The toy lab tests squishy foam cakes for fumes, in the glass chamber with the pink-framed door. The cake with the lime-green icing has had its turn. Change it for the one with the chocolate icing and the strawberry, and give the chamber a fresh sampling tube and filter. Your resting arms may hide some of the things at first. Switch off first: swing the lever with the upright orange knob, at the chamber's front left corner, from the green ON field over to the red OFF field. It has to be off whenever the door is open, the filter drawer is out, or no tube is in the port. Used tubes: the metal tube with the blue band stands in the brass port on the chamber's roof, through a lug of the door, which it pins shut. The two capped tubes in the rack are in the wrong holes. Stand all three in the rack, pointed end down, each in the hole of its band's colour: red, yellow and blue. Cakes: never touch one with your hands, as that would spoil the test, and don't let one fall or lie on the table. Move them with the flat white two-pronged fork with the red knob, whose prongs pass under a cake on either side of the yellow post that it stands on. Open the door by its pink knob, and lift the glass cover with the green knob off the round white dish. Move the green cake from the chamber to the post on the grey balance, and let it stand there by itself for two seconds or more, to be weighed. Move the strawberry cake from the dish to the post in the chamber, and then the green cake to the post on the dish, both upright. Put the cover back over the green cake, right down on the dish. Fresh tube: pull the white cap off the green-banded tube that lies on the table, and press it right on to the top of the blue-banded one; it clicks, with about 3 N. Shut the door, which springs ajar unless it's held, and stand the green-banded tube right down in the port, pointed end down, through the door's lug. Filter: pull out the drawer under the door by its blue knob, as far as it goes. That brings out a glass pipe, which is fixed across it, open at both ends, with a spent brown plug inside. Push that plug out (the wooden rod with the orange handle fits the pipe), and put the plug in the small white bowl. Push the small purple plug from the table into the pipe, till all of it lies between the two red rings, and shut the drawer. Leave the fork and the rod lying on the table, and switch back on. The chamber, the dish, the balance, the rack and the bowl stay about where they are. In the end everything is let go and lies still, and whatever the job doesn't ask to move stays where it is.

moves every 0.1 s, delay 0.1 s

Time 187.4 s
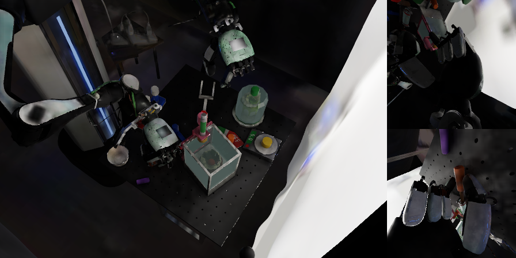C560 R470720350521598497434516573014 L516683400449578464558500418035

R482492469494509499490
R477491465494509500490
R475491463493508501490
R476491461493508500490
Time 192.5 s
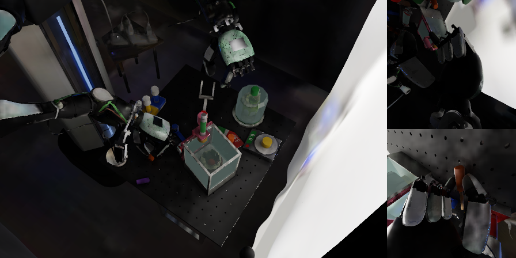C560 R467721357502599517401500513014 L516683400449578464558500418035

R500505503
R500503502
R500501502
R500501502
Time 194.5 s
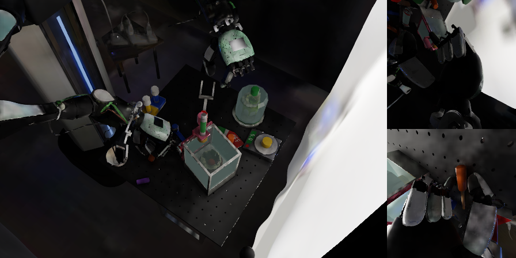C560 R468723358502599517401500512031 L516683400449578464558500418035

L481516488502513489500
L473521484503517487500
L470522482503517488500
R497486497500502501500 L473520483503516489500
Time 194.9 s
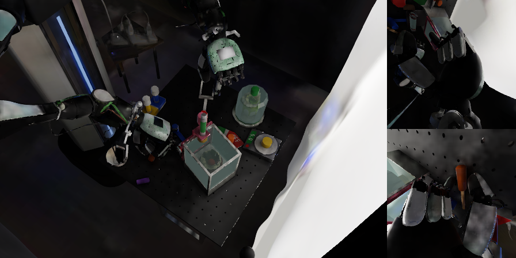C560 R468723358503599517401501512031 L511688396455585473544494411035

R494472493500504501500 L475519485503515490500
R497465492501504498500 L479515487503512492500
R495470481500506496500 L480515489503511492500
R487479471500510497500 L480515489502511492500
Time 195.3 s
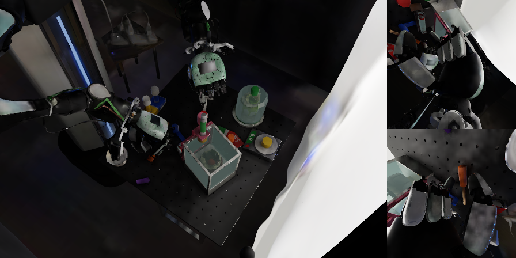C560 R465715356501598518401498516032 L503694391464592483528493404035

R482483464499512499500 L480515489502512491500
R489487473498508499500 L486510492502508495500
R490487474499508498500 L485510492502508495500
R487486472500509498500 L484512490502509493500
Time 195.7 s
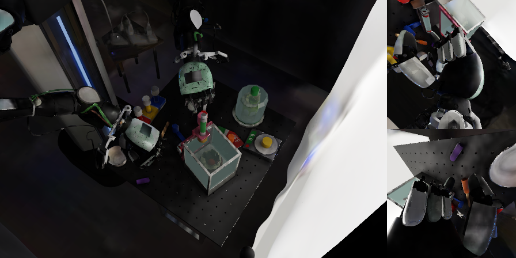C560 R459711346503598518404498529032 L498698387472595489515493401035

R484484467499511498500 L481515489502511492500
R489487473498508498500 L484511492501508496500
R489487474499508498500 L484511492502508495500
R486486471500510499500 L485512491502509493500
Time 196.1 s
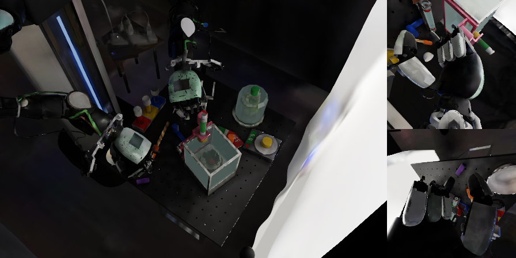C560 R453707337506598517408499540032 L493703384480598493503494400035

R483484466500511499500 L481515489502511492500
R490486474498508498500 L485510492501508495500
R489486473498508498500 L485510492502508495500
R486486471499509498500 L485512491502509493500
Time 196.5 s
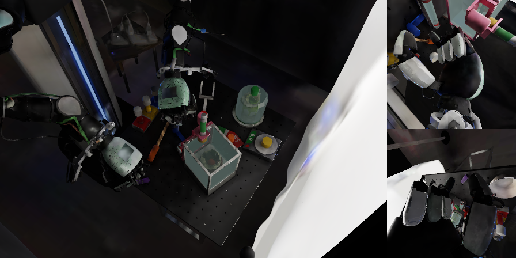C560 R448704328508598518413498550032 L488706381489599497491496401035

R484485468500511498500 L482515490502509494500
R488487472498509499500 L485511493502507496500
R491489477499507498500 L491506496501503498500
R492491481499506498500 L496503499
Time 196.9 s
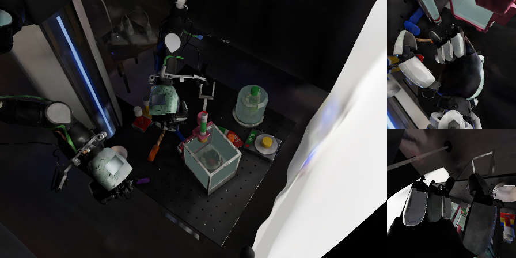C560 R442700319511598517419499559032 L483710378496600500481499402035

R493491483499505499500
R494491484499505499500
R496492486500504498500
R496494488499503499500
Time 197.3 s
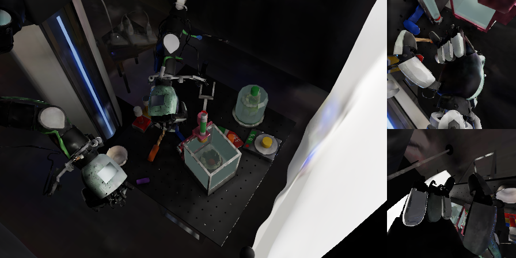C560 R440698315512598517423499564032 L483711378497600500481499402035

R496494489499503499500
R497495491499503499500
R497495491499503499500
R497495491
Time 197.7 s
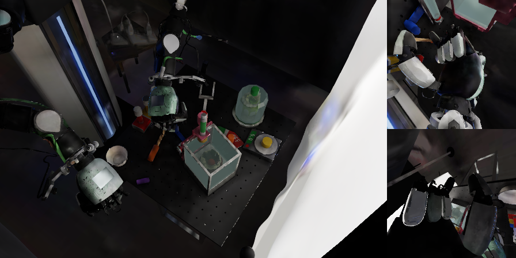C560 R438697312513598516425499566032 L483711378497600500481499402035

R499495493
R500496495
R501497498
R502498498
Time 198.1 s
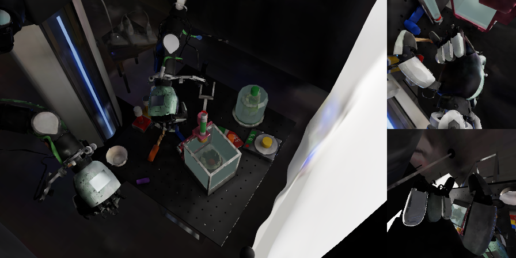C560 R437696310513598516426499567032 L483711378497600500481499402035

R502498498
R501498498
R501498499
hold
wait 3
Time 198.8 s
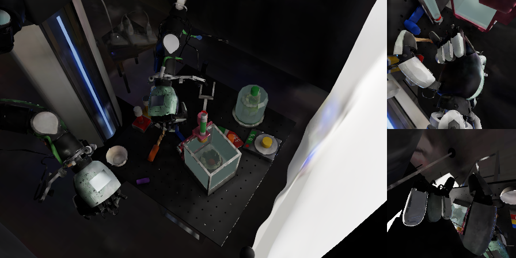C560 R437696310514598516426500567032 L483711378497600500481499402035

L501506500
L501511500
L501513501501501499500
L501511501
L500509500
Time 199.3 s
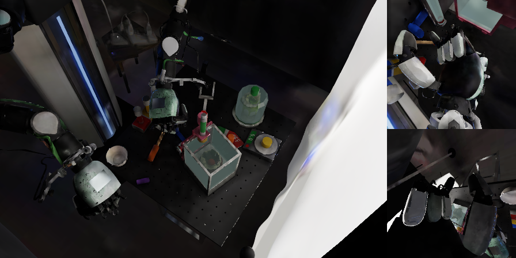C560 R437696310514598516426500567032 L484714379497600500481500402035

L500507500
L500507500
L500507500
L500508500
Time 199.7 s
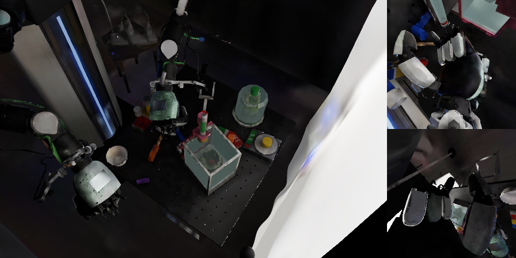C560 R437696310514598515426500567032 L483717379497600500481500402035

L501505500
L500502500501501500462
L500500500501500500462
L499500499500500501478
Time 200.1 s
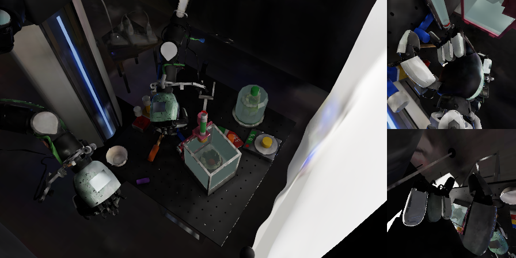C560 R437696310514598515426500567032 L484719379498600501480501402022

L500500500500499501485
L500500500500499501485
L500499500500500501485
hold
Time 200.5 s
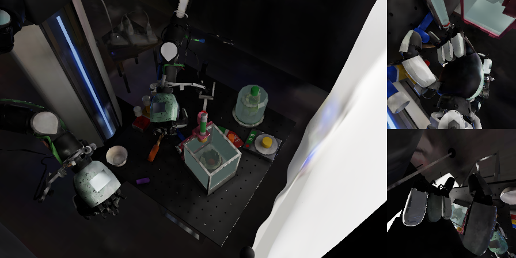C560 R437696310514598515426500567032 L484719378498600501480501402018

hold
hold
hold
L506500492499500494490
L511500485498500488490
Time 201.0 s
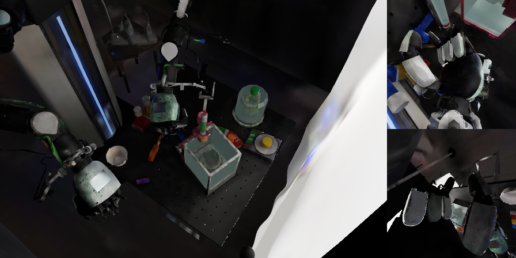C560 R437696310514598515426500567032 L484719378498600501480501402018

L514500480497500485490
L515500478497501484490
L515500478497501484490
L514500478497501484490
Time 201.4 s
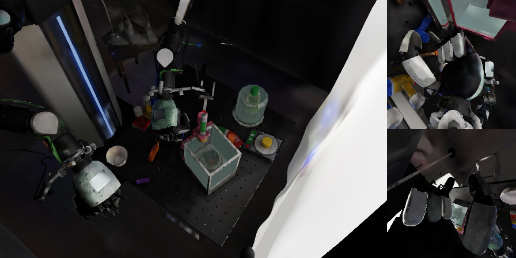C560 R437696310514598515426500567032 L489719372513599498482500402018

L511500482499501489490
L508500485500501494490
L501500486500497498490
L495500486499493498490
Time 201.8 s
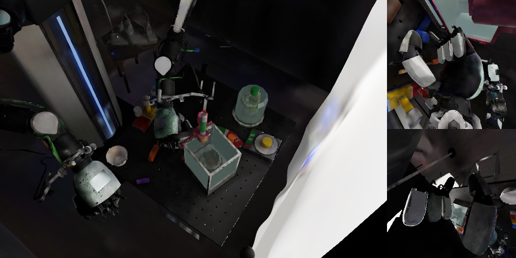C560 R437696310514598515426500567032 L493719366525597497482501402018

L490500484499492499490
L487500481500493499490
L485500479500494499490
L484500478499494500490
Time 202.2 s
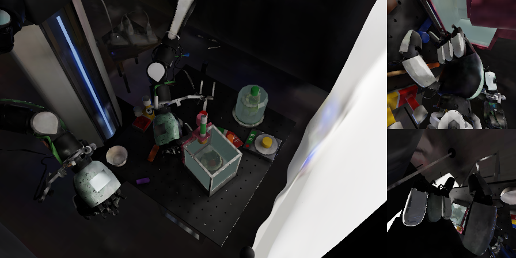C560 R437696310514598515426500567032 L493719363526597501497502400018

L484500479499495500490
L484500480499497500490
L485500482499499500490
L486500485
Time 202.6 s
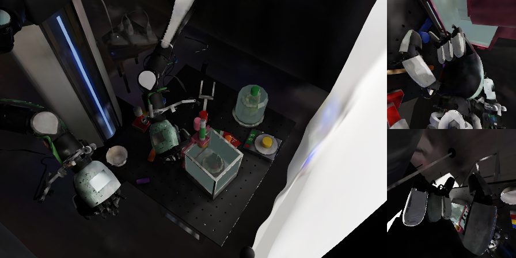C560 R437696310514598515426500567032 L492719359527596504508502400018

L486500485499501500490
L486500485499500500490
L485500483499500501490
L485500483498500501490
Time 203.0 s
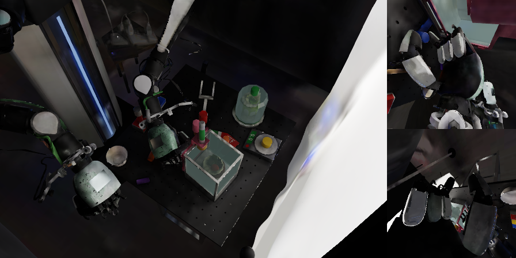C560 R437696310514598515426500567032 L491719357527596506514502401018

L486500486
L487500489499504501490
L488500490499505501490
L488499490499505501490
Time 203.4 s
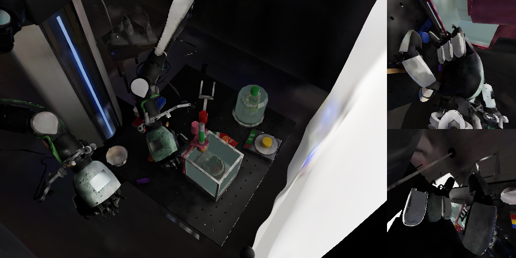C560 R437696310514598515426500567032 L490719355527596507517502401018

L488500491499505501490
L488500491499505501490
L488500491499505501490
L488500491499505501490
L488499490498505501490
L488499491498505501490
L488500491499505501490
L488500491499505501490
L488500491499505501490
L486499486498507501490
L484499481498508500490
L482500477498505500490
L480500474498502500490
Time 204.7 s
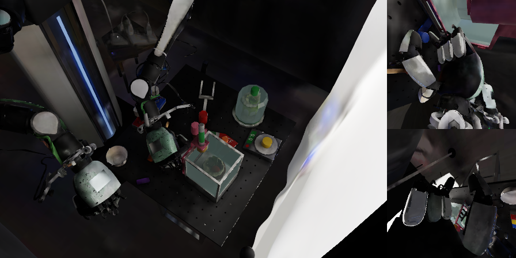C560 R437696310514598515426500567032 L490719354527596507517502402018

L479500473498499501490
L479499474498498501490
L478499474498498501490
L478500474498498501490
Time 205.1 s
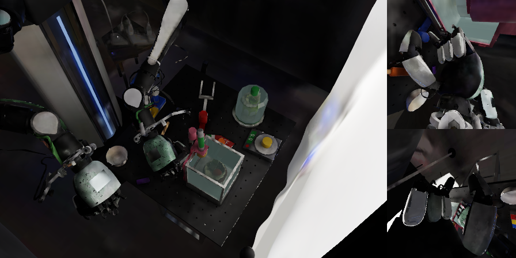C560 R437696310514598515426500567032 L489719349528596509526501403018

L478499474498497502490
L477500474498497502490
L477499474498497502490
L476500474498497502490
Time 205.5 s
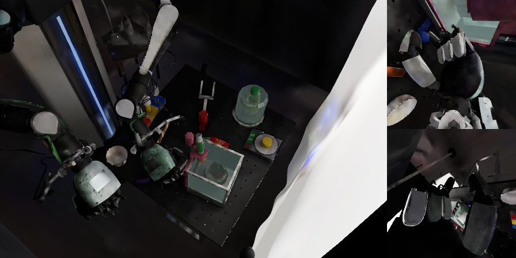C560 R437696310514598515426500567032 L487719344527596512537501407018

L478499478
L478499479498502502490
L479499479498501502490
L478499478498501502490
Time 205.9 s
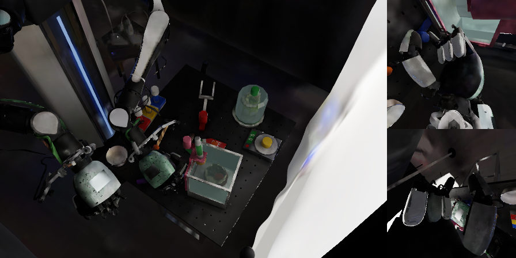C560 R437696310514598515426500567032 L486719341526595515545501411018

L479499481498503502490
L479499481497504502490
L479499480497503502490
L478499479497502502490
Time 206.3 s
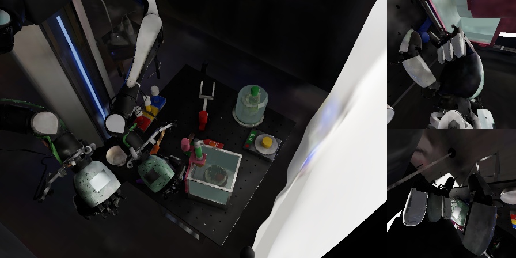C560 R437696310514598515426500567032 L486719339526595516550501413018

L478499479498502503490
L479499482498504503490
L480498484497506502490
L481498485497507502490
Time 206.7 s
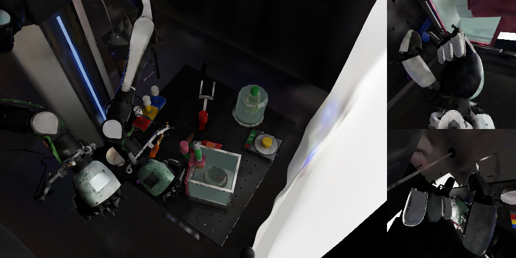C560 R437696310514598515426500567032 L485719337526595518554501416018

L480499485497507503490
L480499486497507503490
L480499486497507503490
L481499486497507503490
L482499487498506502490
L482499487498506502490
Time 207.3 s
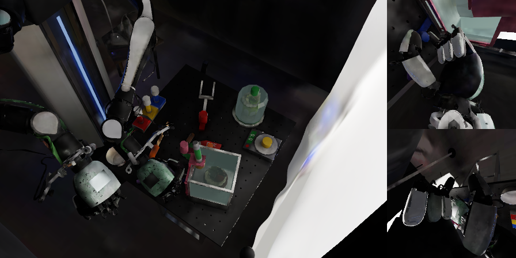C560 R437696310514598515426500567032 L485719337525595517553501416018

L483499487498506502490
L483499487498506502490
L483499487498506502490
L483499488498506502490
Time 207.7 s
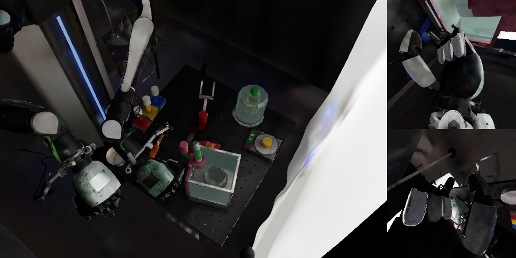C560 R437696310514598515426500567032 L485719336526595517554501416018

L483499488498506502490
L483499488498506502490
L483499488498506503490
L483499488498506503490
L483499488497506502490
L484498487497506502490
L483499488498506502490
L484499488498506502490
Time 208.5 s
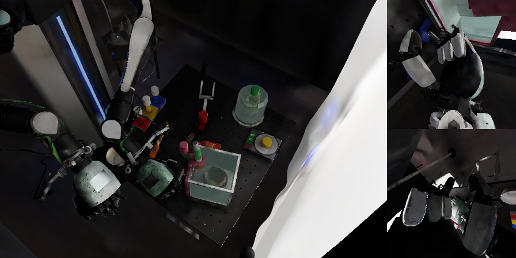C560 R437696310514598515426500567032 L485719336525595517553501415018

L500500500500500500490
hold
L497500498
L498500498
L497500498500501500514
L497500498
L498500497499501500496
L500499500500500499492
L506499505
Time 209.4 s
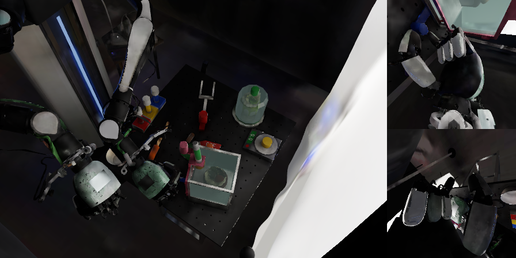C560 R437696310514598515426500567032 L481719334524596514550500414019

L507500505
L506500504
L504500502
L503500502
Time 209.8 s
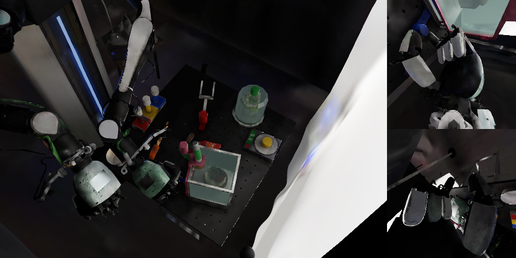C560 R437696310514598515426500567032 L482719335524596515552500414017

hold
hold
hold
hold
